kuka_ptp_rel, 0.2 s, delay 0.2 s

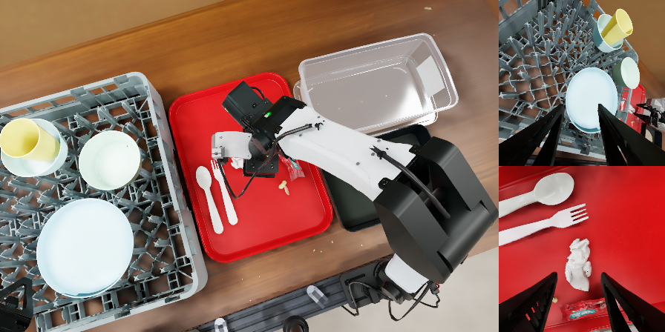R joints 25 111 72 -42 -8 -46, 329 -66 50, 6 19 -98, 95 -32 -1, 61. L joints 60 63 51 -60 39 20, 203 380 202, 67 -12 -73, 38 -79 48, 50. Camera 161 -5 751, 21 -7 -97, -33 -95 -1

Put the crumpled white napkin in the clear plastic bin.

R: PTP_REL {A1 0.02, A2 0.67, A3 -0.41, A4 1.09, A5 -0.01, A6 0.44}
R: GRIP(40.0)
L: GRIP(49.8)
